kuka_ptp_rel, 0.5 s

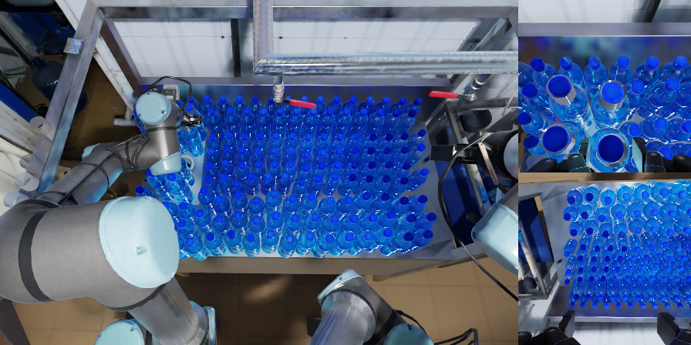R joints 44 -127 110 -95 -71 -41, 370 -379 518, 48 -3 -88, 3 100 -2, 88. L joints -81 -109 -115 -21 86 -172, 643 261 196, 44 0 -90, 0 -100 0, 48. Camera 82 2 1064, 41 1 -91, 1 -100 -1

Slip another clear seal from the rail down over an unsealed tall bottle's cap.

L: PTP_REL {A1 0.51, A2 13.43, A3 2.03, A4 -15.34, A5 2.43, A6 -5.23}
L: GRIP(47.0)
